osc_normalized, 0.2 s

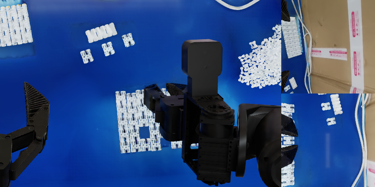R 248 -49 16, 42 -2 -91, -5 -100 0, 19. L 274 226 200, 81 -13 -58, -16 -99 -1, 95. Camera 158 180 847, 10 -22 -97, -14 -97 21

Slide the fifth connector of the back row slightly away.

[0.010, -0.003, 0.004, -0.002, -0.007, 0.001, 0.76, 0.000, 0.000, 0.000, 0.000, 0.000, 0.000, -1.00]
